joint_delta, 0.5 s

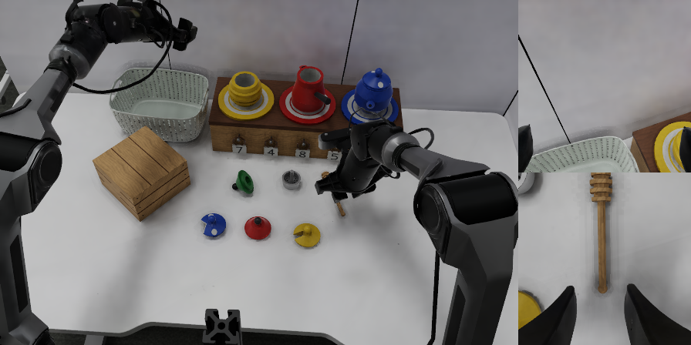R joints 19 112 -73 -1 43 -3, 389 -177 66, 20 8 -98, 37 -93 -1, 33. L joints -5 117 -114 -14 35 20, 587 185 297, 79 -26 -56, -34 -94 -4, 99. Camera -205 -59 891, 61 5 -79, 9 -100 0

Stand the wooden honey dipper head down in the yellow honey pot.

R499548505499447501499 L500500500500500500501
